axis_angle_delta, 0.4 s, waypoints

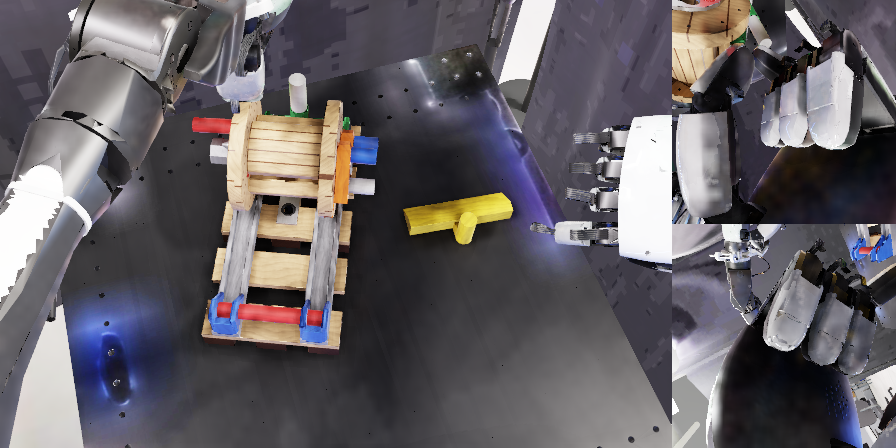R 388 -206 161, 0 25 -97, -42 -88 -23, 24, tips 33 95 71, 33 45 76, 25 75 6, 39 75 -6, 52 74 -22. L 626 19 153, -8 -20 -98, 93 -37 0, 0, tips 23 -80 64, 23 -53 66, 23 -72 9, 39 -70 -3, 56 -67 -12. Camera 171 74 698, 47 -14 -87, -29 -96 0

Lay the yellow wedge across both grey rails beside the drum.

right position: 7.9 3.7 -7.6; rotation: -0.62 -0.66 0.44 24.0; gripper: 3.6; thumb: 0.0 0.3 0.1; index: 0.0 -0.3 0.1; middle: 0.0 0.0 0.0; little: 0.0 0.0 0.0
left position: -10.3 11.4 1.8; rotation: -0.95 -0.33 0.01 23.9; thumb: 0.0 0.0 0.0; middle: 0.0 0.0 0.0
